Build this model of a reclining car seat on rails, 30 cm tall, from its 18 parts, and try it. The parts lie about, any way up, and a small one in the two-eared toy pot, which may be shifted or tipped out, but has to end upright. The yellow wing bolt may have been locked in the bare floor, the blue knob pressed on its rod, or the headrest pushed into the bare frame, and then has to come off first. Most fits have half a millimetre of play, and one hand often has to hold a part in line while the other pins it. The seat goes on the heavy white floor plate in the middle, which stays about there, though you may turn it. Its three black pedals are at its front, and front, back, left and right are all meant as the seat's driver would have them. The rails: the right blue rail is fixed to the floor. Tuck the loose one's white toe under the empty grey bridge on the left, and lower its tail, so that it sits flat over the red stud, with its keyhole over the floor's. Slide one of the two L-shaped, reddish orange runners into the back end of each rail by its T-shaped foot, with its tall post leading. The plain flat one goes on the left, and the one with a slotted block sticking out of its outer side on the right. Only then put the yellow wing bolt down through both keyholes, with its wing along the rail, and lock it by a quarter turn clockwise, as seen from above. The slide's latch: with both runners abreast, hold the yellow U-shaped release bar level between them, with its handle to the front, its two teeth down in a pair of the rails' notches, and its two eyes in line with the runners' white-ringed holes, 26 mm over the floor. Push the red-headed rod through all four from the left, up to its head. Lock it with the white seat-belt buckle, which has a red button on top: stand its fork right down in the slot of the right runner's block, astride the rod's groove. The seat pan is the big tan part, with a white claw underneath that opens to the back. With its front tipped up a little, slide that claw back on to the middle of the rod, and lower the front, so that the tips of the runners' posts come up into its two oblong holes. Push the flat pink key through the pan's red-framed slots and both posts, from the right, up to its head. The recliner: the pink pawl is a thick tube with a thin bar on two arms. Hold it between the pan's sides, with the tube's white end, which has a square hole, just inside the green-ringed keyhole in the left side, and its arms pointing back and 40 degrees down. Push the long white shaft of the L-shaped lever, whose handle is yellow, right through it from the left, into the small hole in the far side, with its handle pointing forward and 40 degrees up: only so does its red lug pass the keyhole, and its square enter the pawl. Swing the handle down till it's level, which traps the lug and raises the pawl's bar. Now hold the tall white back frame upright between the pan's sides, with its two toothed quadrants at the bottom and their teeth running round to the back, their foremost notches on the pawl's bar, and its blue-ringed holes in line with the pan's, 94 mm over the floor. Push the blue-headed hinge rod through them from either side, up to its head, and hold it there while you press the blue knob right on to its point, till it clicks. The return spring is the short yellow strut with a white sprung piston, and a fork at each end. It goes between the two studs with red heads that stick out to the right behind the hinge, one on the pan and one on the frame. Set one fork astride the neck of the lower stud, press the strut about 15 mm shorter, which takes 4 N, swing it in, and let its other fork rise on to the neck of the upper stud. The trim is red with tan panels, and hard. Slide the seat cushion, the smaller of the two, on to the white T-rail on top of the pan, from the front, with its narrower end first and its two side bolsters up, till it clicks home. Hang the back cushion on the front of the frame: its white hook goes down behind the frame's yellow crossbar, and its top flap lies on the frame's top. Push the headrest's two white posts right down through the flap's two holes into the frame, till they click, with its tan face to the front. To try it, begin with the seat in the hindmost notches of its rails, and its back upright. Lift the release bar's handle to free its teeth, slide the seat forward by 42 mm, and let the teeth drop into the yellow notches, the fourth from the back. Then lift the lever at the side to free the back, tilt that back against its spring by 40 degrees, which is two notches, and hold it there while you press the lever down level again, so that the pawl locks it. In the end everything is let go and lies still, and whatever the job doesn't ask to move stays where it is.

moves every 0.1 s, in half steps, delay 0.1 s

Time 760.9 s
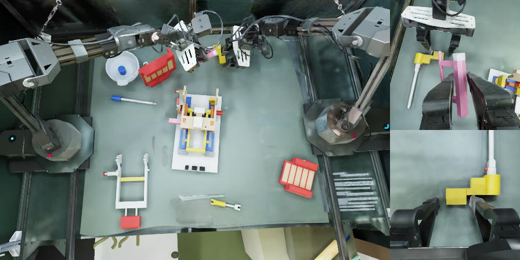C575 R523716380462592504495493600043 L506681363567572516526497404016

hold
hold
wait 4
R500500498500502500460
R500500500500500500460
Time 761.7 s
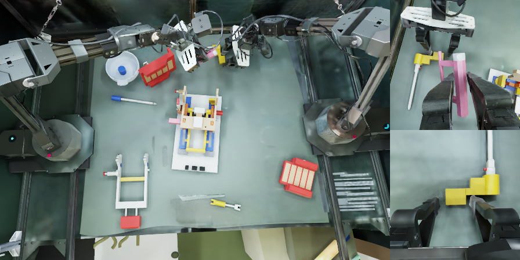C575 R523716380462592505495493600029 L506681363567572516526497404016

R502500500500500500471
R502502500500500500471
R502500500500502500471
hold
hold
hold
R504502502
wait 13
R502490498 L505492488500504502490
R500478500 L507484476498506504490
R502452496 L511462453498512508490
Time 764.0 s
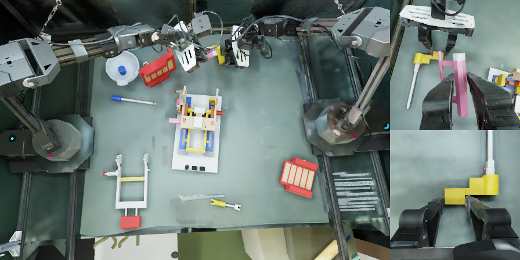C575 R523716380462593504495493600030 L506681363566574514526496403016

R504430496498502502490 L518440429499520510490
R517424483492506503490 L517440415501522512490
R530428472488510503490 L511448413503522514490
R534446474488510503490 L506464432501516514490
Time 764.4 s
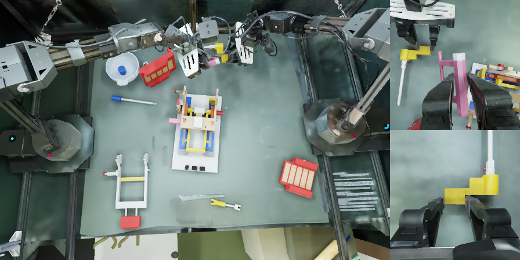C575 R526706376463593501498499600030 L507674350560580506515497401016

R540458464484512503490 L502478438503514514490
R545460455480514503490 L498486436505516516490
R547460449480516501490 L498490430505518516490
R548462445480516501490 L497488426505518516490
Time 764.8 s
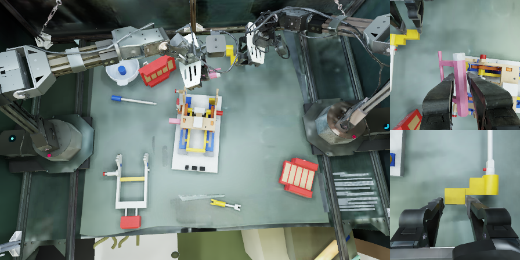C575 R535700369463592493506510599030 L507673339551586502506499400016

R548464441478514503490 L493490427505516518490
R548468443478514503490 L490490431507514516490
R546470441478514503490 L490496439509514517490
R544472437476514502490 L490500443509512515490
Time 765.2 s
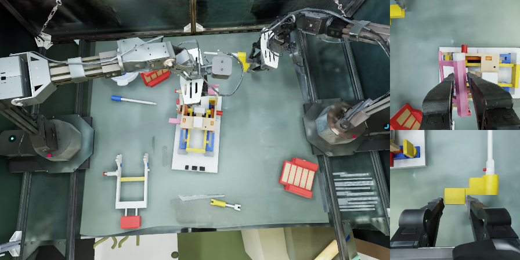C575 R543695358461591484514522596030 L504674327541591501497502400016

R542474437476512502490 L489504449507510514490
R540476434476512502490 L492518465505508508490
R540478432476512502490 L497534478504506506490
R538478432476512502490 L497546486504502504490
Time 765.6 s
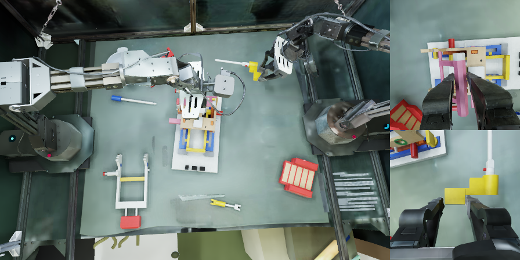C575 R551691347459588475520536591030 L503675320536593502491506401016

R537480428474512502490 L495550492
R535482426474510502490 L495550492
R532486430474510502490 L496546494
R517492425476502504490 L496536494
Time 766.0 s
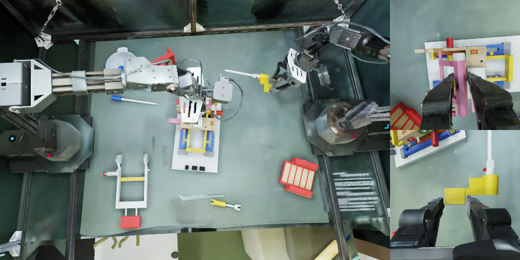C575 R558688334456583466525548584030 L503681319536593503491507401016

R503498420478496507490 L496526494
R497502426480494505490 L496520494
R490506431484488505490 L496520496
R488508439486488505490 L496520496
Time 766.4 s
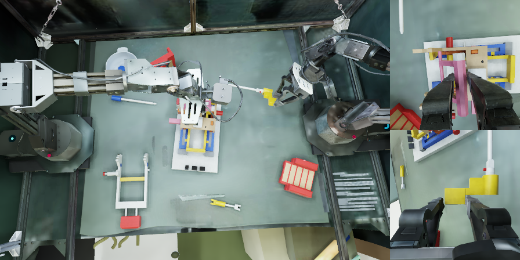C575 R558688322454577457521557580030 L503682319536593503492507401016

R485508447488488505490 L498520496
R487508455490488505490 L498520496
R490508463490490503490 L498518494
R494508474492494501490 L498516494
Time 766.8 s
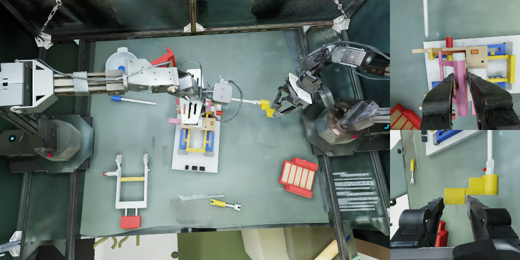C575 R557689315454574450513561578030 L503682319536593503492507401016

R495506478494496500490 L498518496
R495506478494496500490 L498516496
R495506478494494500490 L498516496
R495504478492494500490 L498516496
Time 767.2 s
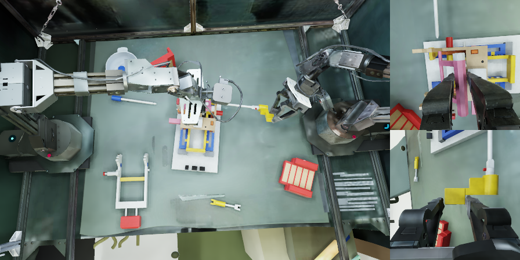C575 R556690312455573448510562578030 L503682319536593503492507401016

R495506478492494500490 L498516496
R497504482494496500490 L496518494
R497504486 L496518496
R499504490 L498518496
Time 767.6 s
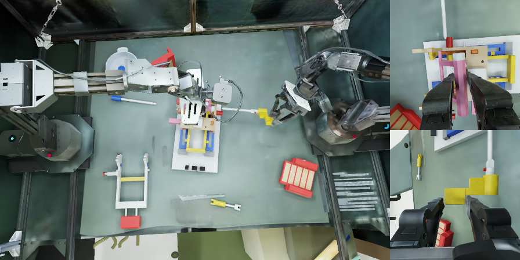C575 R556690309456572446508563577030 L503682319536593503492507401016

R498502494 L498518494
R498502494 L498518496
R498502494 L498516496
R498500496 L498518494
R498500496 L498518494
R498502494 L498516496
R498502496 L498516496
R498500496 L498516496
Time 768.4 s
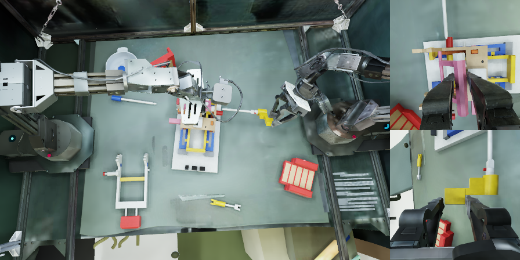C575 R556690309456572446508563577030 L503682319535593503491507401016

R498500494 L498514496
R498500496 L498512496
R498502494 L498512496
R498500496 L498512496
R498500494 L498512496
R498500494 L498508498
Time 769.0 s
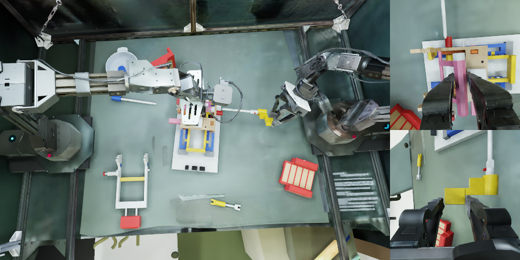C575 R556690309456572446508563577030 L503683319535594503491507401016

R498500496 L498506498
R498502494
R498502494
R498500494
R498500496
R494502494 L498506500
R492502494 L496510500
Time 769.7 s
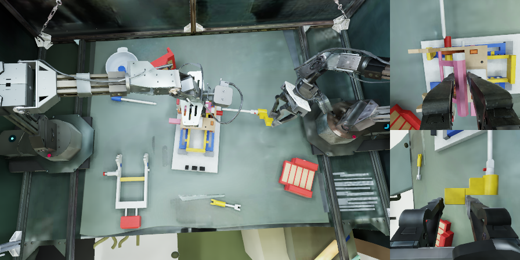C575 R555690309456572446508563577030 L502684319534594503491507401016

R488502493 L496512502500502502490
R486502493494498498490 L498512500
R486502493494498498490 L500514502
R484500495 L500516502
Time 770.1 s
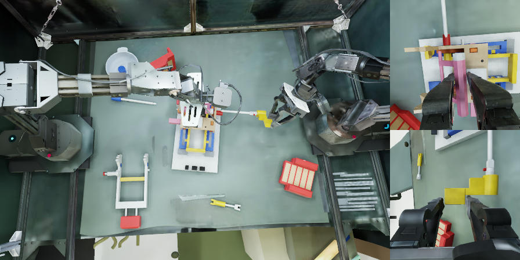C575 R555691308457572445508564577030 L502686319533594503491506401016

R486498499 L498516504500502502490
R488496499 L498512502
R490496501 L500508502
R490496499 L500504504
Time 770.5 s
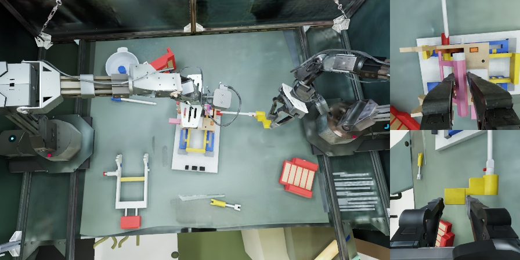C575 R554691308457571445508564577030 L502689318532595503491506401016

R490496501
R490498501
R492496500
R492496500
R490496499
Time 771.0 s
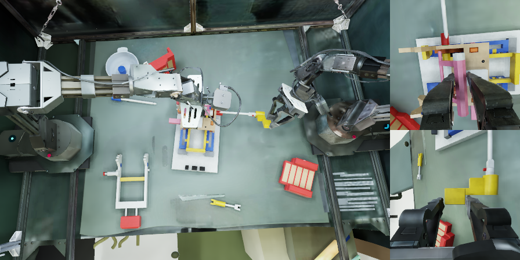C575 R554691308457571445508564577030 L502689318532595503490506401016

R490494501
R492496500
R492496501
R492496500
R492496500
R492496501
R492496501
R492496501
R490496499
R492496500
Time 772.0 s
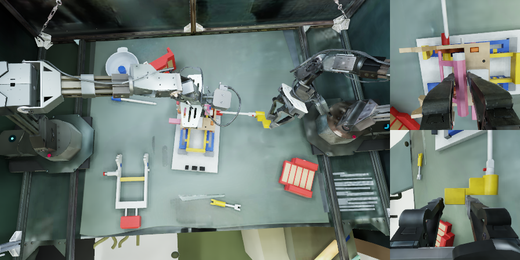C575 R554691308457571445508564576030 L502689319532595503490506401016

R494496500
R494496500
R494498500
R496498500
R494498500
R494498500
R496498500
R496496500
R496496500
R496498500
R494498500
R494498500
R496496500
R496496500
R494498500 L500502500
R496498500 L502504502
R496496500 L504506504
R496496500 L501510508
R496496500 L501510510
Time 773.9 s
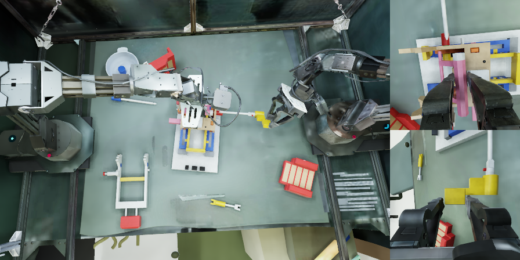C575 R554691308457571444508564576030 L502690319532595503489506401016

R494498500 L501510510
R494498500 L501510512
R494498500 L501512510
R494498500 L499510514
